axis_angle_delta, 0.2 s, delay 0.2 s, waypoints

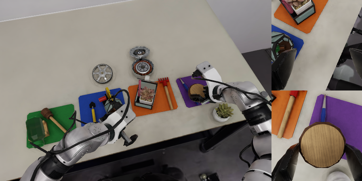R 356 -244 71, 49 18 -85, 31 -95 -1, 74. L 273 46 105, 32 -54 -78, -88 -47 -4, 82. Camera 68 60 712, 47 -10 -88, -20 -98 0

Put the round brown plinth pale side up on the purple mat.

right position: 1.6 -4.4 -1.5; rotation: -0.09 0.14 -0.99 12.1; gripper: 3.2
left position: 0.0 0.0 0.0; rotation: 0.47 -0.42 0.78 0.5; gripper: 8.3
